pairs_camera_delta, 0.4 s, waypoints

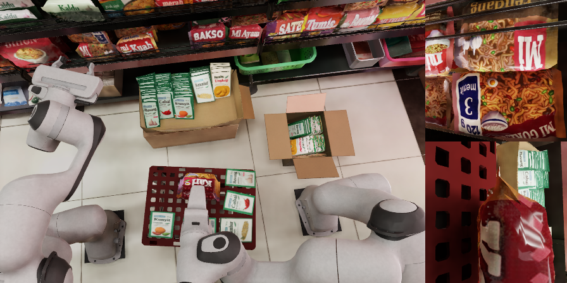R -43 177 878, 3 -63 78, 2 -78 -63, 35. L -425 -245 854, 23 -93 27, -97 -22 6, 77. Camera 1273, 0 -28 -96

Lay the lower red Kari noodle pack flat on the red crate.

R: position x=+1 y=+2 z=-1 rotation rx=-0.1 ry=-0.1 rz=-0.1 grip=-4 | L: position x=-1 y=-3 z=+2 rotation rx=+0.0 ry=-0.1 rz=-0.2 grip=+1
